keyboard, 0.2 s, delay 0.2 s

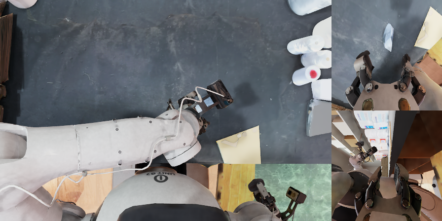R 340 849 -267, -44 0 90, 0 100 0, 36. L 110 731 -7, 34 91 22, 55 0 -84, 83. Camera 860, 2 100 -1, 100 -2 0

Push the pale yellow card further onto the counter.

esc
